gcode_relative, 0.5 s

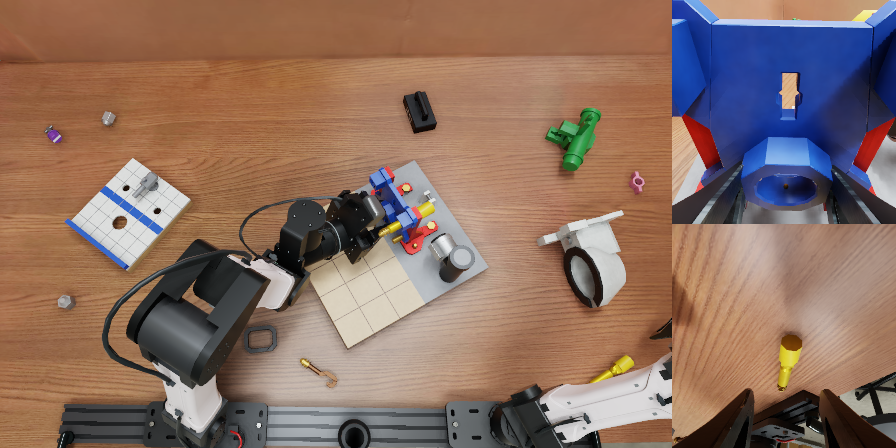R 118 -505 87, -16 32 -93, -81 -59 -6, 41. L 342 -52 99, 47 -84 -26, -88 -48 -1, 44. Camera 25 33 888, 36 0 -93, 0 -100 0

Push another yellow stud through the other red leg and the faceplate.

T1 G91 G1 X-3.0 Y1.6 Z-7.9 A1.1 B2.0 C-4.5 S41.7
T2 G91 G1 X-0.3 Y-0.7 Z-0.4 A0.0 B0.0 C0.0 S0.0
